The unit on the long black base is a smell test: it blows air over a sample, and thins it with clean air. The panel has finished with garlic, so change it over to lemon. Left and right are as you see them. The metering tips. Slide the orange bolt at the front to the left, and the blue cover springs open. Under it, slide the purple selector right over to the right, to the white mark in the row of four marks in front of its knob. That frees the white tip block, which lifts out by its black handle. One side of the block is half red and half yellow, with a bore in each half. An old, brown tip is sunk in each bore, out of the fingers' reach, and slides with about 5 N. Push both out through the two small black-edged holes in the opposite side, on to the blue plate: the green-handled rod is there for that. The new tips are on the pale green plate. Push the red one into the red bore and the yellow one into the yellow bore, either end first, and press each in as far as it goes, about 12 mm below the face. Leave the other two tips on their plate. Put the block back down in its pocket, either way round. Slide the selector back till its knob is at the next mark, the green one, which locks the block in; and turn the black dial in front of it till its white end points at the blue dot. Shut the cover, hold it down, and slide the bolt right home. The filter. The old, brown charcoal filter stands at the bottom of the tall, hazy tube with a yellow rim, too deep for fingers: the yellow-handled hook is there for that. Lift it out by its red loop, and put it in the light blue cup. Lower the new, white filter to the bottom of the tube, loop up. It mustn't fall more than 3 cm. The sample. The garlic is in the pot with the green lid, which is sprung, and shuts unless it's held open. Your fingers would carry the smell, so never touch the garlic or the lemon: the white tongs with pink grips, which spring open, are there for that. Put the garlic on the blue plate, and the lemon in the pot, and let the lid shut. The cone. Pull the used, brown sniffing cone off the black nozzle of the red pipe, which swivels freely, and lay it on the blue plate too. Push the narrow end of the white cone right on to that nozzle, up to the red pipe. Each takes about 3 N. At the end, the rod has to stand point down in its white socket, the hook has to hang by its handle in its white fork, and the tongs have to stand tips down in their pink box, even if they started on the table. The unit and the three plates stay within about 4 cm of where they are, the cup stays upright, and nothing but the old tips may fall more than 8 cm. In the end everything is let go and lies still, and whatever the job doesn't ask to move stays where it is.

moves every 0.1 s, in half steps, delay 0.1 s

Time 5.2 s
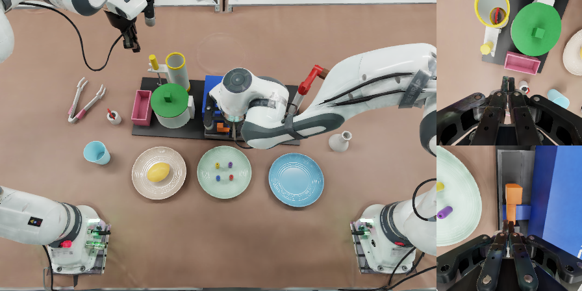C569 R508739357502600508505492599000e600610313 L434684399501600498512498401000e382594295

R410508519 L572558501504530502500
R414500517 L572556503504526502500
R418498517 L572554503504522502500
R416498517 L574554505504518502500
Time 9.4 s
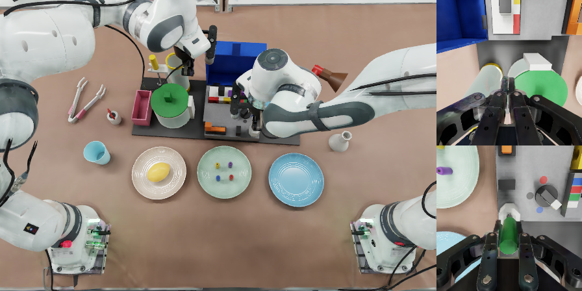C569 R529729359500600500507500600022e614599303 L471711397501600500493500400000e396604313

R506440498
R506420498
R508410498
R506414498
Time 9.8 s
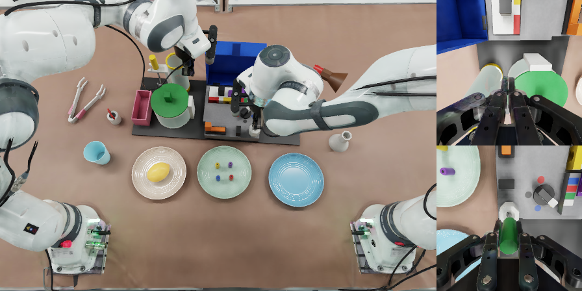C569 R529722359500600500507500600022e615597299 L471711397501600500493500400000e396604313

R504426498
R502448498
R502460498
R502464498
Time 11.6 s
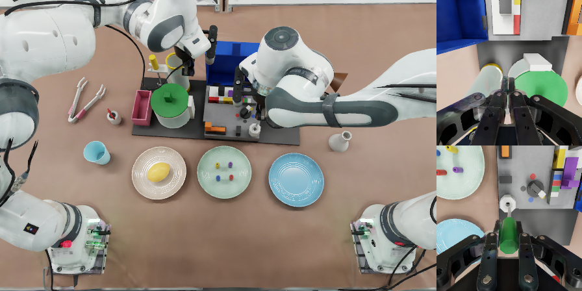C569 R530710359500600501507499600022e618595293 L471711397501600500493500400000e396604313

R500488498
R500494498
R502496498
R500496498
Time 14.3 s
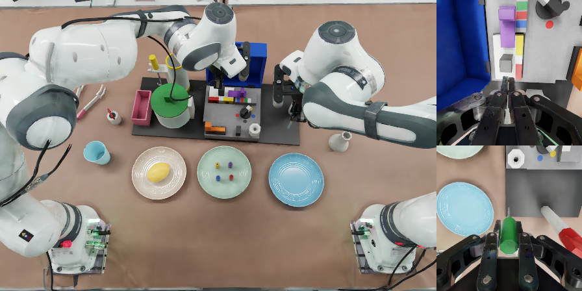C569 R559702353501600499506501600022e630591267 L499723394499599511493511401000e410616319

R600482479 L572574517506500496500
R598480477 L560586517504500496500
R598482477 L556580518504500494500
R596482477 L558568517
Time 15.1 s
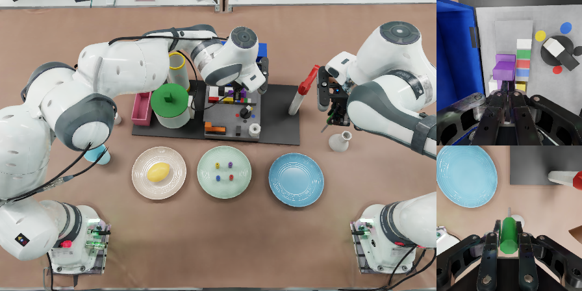C569 R587696347500600498507502600022e640596245 L516738394500599513493513401000e423631323

R600480481 L574504511
R602480483 L574506509
R604482485506500498490 L558506511
R606482485506500498490 L542508512
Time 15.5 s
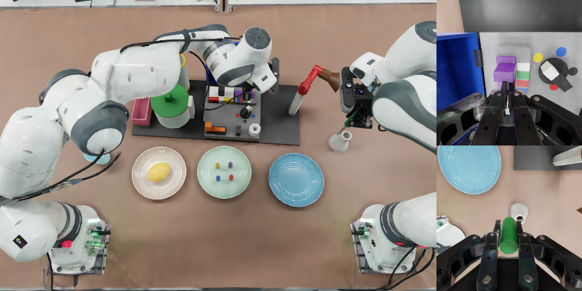C569 R600693344499600497507503600022e644601236 L521738394497599513493513401000e426635323

R600484485506500498490 L542506510500500492500
R592486487506498498490 L542506508500502490500
R566492493506498496490 L524504508496502490540
R544496496506500496490 L504502506492502490540
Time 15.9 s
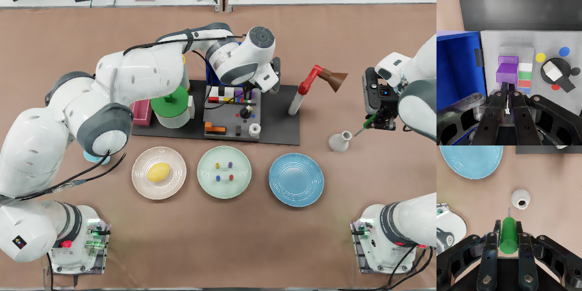C569 R610691342498600498507502600022e646605230 L521738395496599513494513401006e427637323

R528500500506500496490 L484500508488502490540
R522502502504500494490 L466500506484502492538
R520502504504500494490 L450500502480502492526
R520502506504500494490 L438500493478504494515
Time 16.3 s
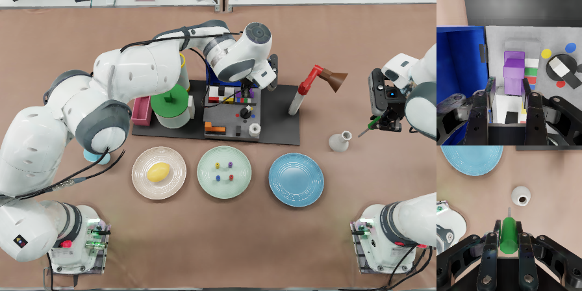C569 R611691341498600498507502600022e646606228 L518738398497599511495511401045e425637325

R520502506504500496490 L432500485480504494500
R520502506504500496490 L430496479482506494500
R520502506504500496490 L448494474486506494500
R520502506504500496490 L454494472488506494500
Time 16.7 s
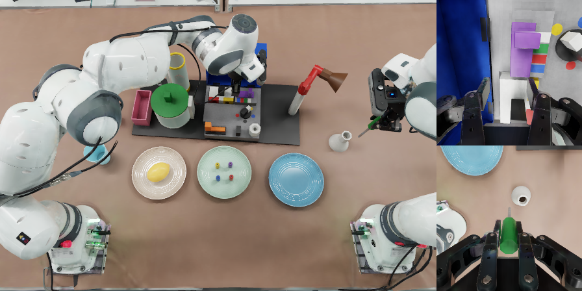C569 R611691341498600498507502600022e646606228 L508739400497600504495504400049e420634327

R520502506504500496490 L462496474490504492500
R516502504 L466498476490504492500
R508502504 L472498478492504492500
L476498480492506492500
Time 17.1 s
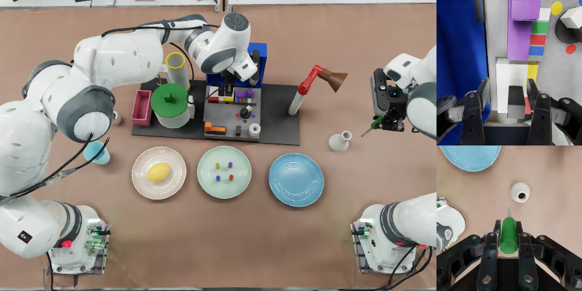C569 R613691341500600499507501600022e647606228 L503739399496600503496503400049e418631328

L478498480492506490500
L480498480492506490500
L478498482494504490500
L478498482494504490500
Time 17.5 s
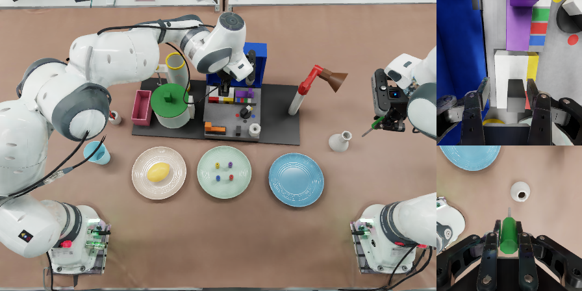C569 R614691342500600499507501600022e647606227 L500740399496600503495502400049e416629328

L482498480494504490500
L488496480494504492500
L494494480494504492500
L498494480494504492500
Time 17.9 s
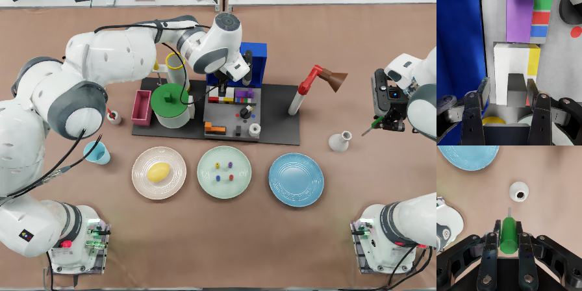C569 R613691342500600500507500600022e647606227 L499740399496600502495502400049e415628328

L498494480494504490500
L498496482494504492500
L494496484494504492500
L496496486496504494500
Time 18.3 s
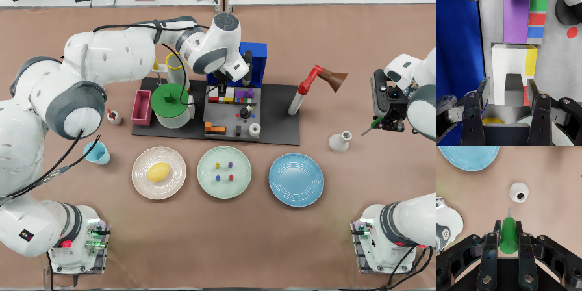C569 R613691342499600500506500600022e647607227 L499740398497600502495501400049e415627327

L498498488496504494500
L498498488496502494500
L498498488496502494500
L498498488496502494500
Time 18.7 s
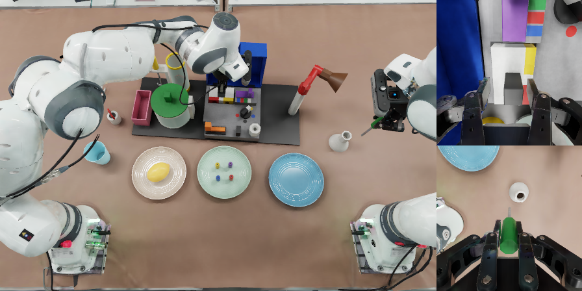C569 R613691342500600500507500600022e647607227 L499740398497600501494501400049e414627327

L498498488496502494500
L498498488496502494500
L498498490496502496500
L496498494
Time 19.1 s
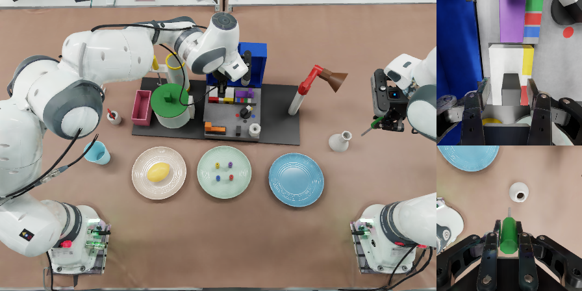C569 R613691342500600500507500600022e647607227 L498739397499600500494500400049e414626327

hold
hold
hold
L504502498
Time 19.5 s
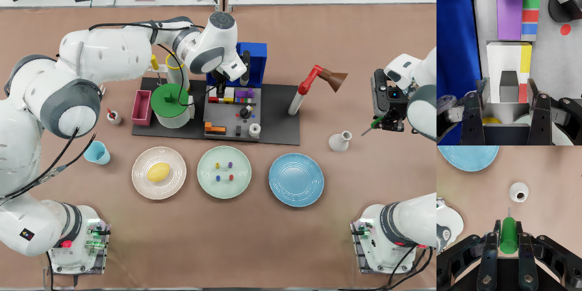C569 R613691342500600500507500600022e647607227 L498739397500600499494499400049e413626327

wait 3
L502500502500500498460
L502500502500500498460
L500502502500500500460
L500502500500500500465
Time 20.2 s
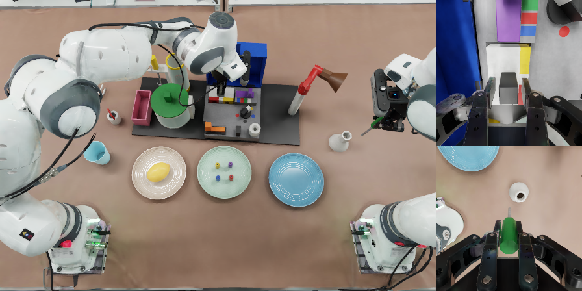C569 R613691342500600500507500600022e647607227 L499739397500600499494499400022e413626327

L500500500500500500478
L500502500500500500478
L500500500500500500478
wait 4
L500476498
L500452498
L498428482510500500490
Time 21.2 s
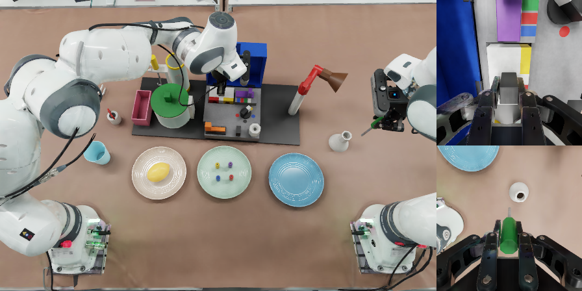C569 R613691342500600500507500600022e647607227 L499739397501600499494500400022e413624326

L494408468520500500490
L494414462522500500490
L490416446532498502490
L485424440540496504490
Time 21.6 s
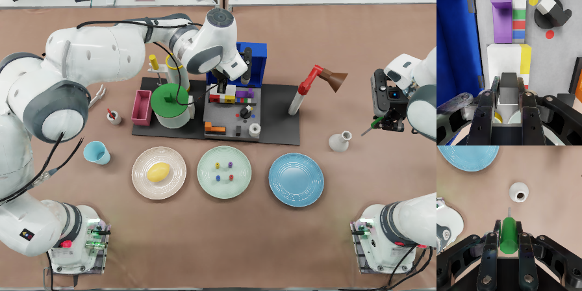C569 R613691342500600500507500600022e647607227 L500727391503600508492509401022e410615319

L484438446538494504490
L489442440542494502490
L495440442544494500490
L515448442546496500490
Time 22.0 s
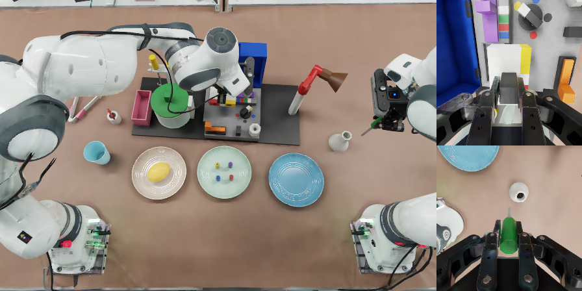C569 R613691342500600500507500600022e647607227 L500720381502597526493526404022e407607308

L531454440546496500490
L548466444542496498490
L562478451540496496490
L570484459538496496490
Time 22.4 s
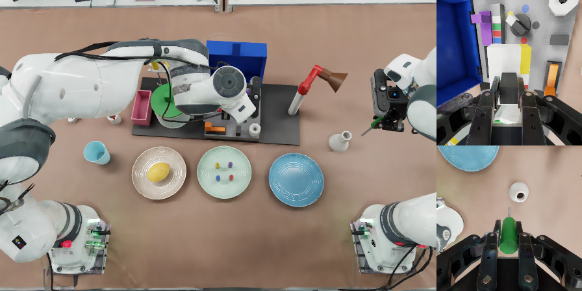C569 R613691342500600500507500600022e647607227 L505718370501591541493541409022e408603300

L574488465536496496490
L578490469536496496490
L582492471538496498490
L588492475538494498490
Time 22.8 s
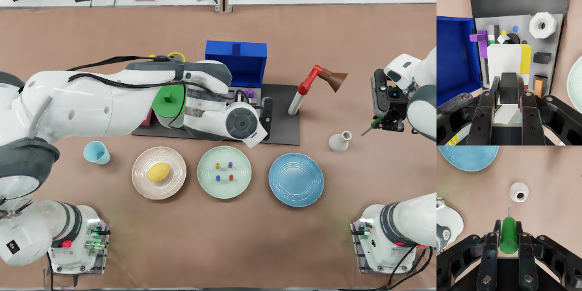C569 R613691342500600500507500600022e647607227 L514718359502584555494555417022e413605295

L596490477540494496490
L604488477540494496490
L606488477540496494490
L608488477540496494490
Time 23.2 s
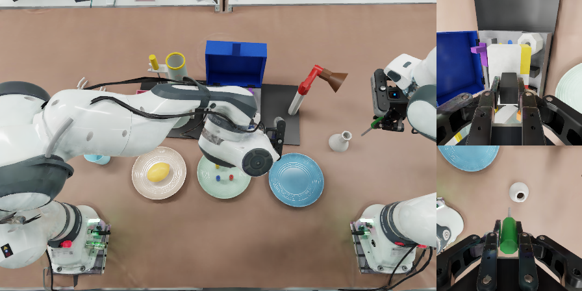C569 R613691342500600500507500600022e647607227 L523719350502575566494566425022e421608292

L610488477542496494490
L610486477542494492490
L612486475542494492490
L612486473542496490490
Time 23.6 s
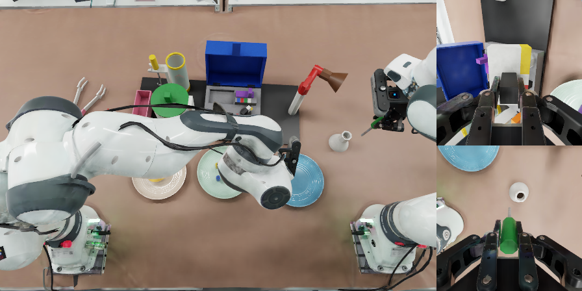C569 R613691342500600500507500600022e647607227 L532720343501567575494575434022e429614288

L614484471544496490490
L612484469544496490490
L612482467544496490490
R478498496498498500490 L614482465544496490490
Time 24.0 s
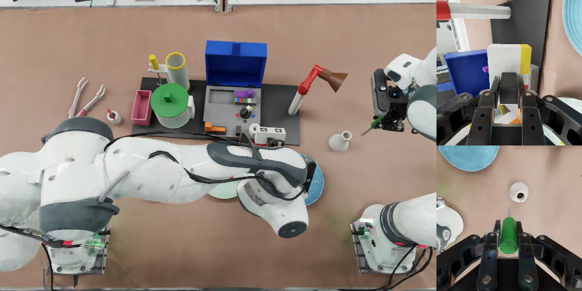C569 R613691342500600500507500600022e648607227 L544722334501554584494584446022e439626281

R456496492496496500490 L614482463544496488490
R430496489494496502490 L608492461546496488490
R412494487492496504490 L602500457548496486490
R400494487488498506490 L584518455548498486490
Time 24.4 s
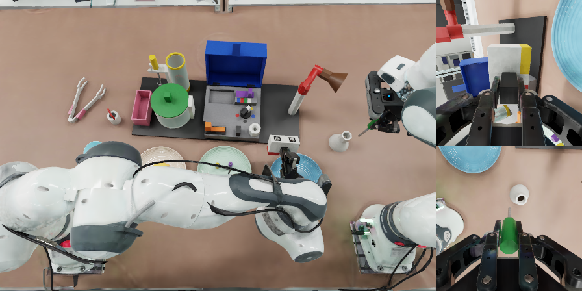C569 R607690340501600501504499600022e648606228 L553723327501543590493590458022e447638275

R396496489486498506490 L572530453548498486490
R394496489484498506490 L556534458546498486490
R394498491484498506490 L546532464542498486490
R394498491482498506490 L538508478534498484490
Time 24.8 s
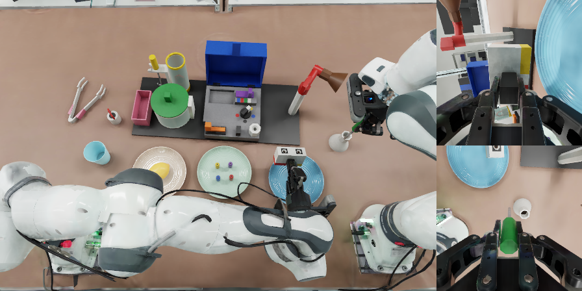C569 R594689338500600499502501600022e649603233 L558734320501529596493595471022e453655267

R394498491482498506490 L534486490526500484490
R392500491484498506490 L532464500522500484490
R396500489484498506490 L528452504518500486490
R418502493486500506490 L526450504518500486490
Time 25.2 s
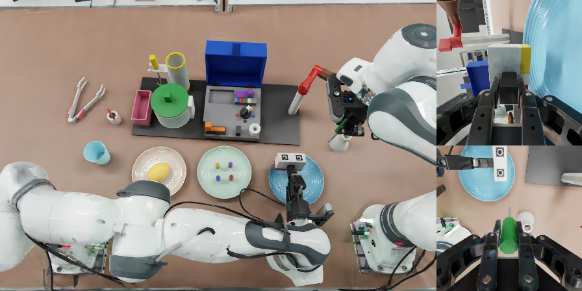C569 R581688336500600495499505600022e647599240 L559737319501525597494597475022e454664265

R430514493486500506490 L524456500518500488490
R440524495488500506490 L520462500518500490490
R444530494488502506490 L520464500518500490490
R450528496490502506490 L520466498518500490490
